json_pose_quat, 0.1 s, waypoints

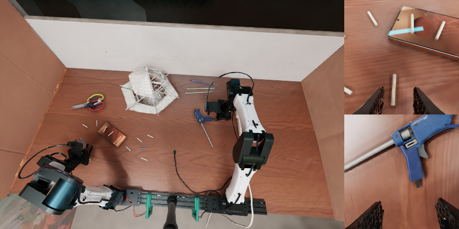R 434 -209 101, 0 23 -97, 100 3 0, 51. L 226 462 45, 77 -20 -60, -24 -97 1, 25. Camera 66 9 914, 40 3 -92, 7 -100 0
{"right": {"position": [0.434, -0.209, 0.101], "rotation": [0.083, -0.691, -0.714, -0.082], "gripper": 0.051}, "left": {"position": [0.226, 0.462, 0.045], "rotation": [0.059, 0.890, -0.105, 0.441], "gripper": 0.025}}

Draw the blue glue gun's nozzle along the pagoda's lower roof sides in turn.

{"right": {"position": [0.449, -0.203, 0.086], "rotation": [0.091, -0.647, -0.752, -0.088], "gripper": 0.050}, "left": {"rotation": [0.060, 0.891, -0.102, 0.439], "gripper": 0.024}}
